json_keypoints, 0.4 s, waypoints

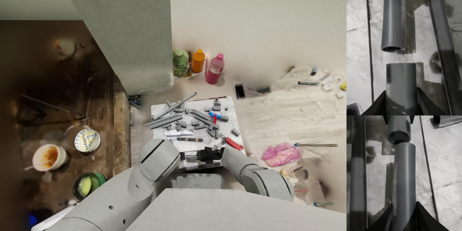R 286 -75 37, -2 68 -73, 100 3 1, 26. L 273 59 42, 2 -53 -85, -100 -4 1, 33. Base. Camera 166 59 1161, 34 2 -94, 1 -100 -2
{"right": {"points": [287.8, -156.8, 125.0, 263.2, -75.7, 37.0, 308.8, -74.3, 37.3]}, "left": {"points": [270.8, 122.5, 144.0, 246.4, 57.6, 42.6, 299.2, 60.0, 42.1]}, "base": [0.0, 0.0, 0.000]}

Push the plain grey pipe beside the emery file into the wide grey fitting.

{"right": {"points": [281.0, -156.6, 123.2, 266.0, -75.6, 35.3, 286.0, -74.6, 35.1]}, "left": {"points": [269.2, 123.7, 143.8, 262.1, 59.0, 42.5, 282.1, 60.0, 42.4]}, "base": [-0.5, 0.0, -0.001]}
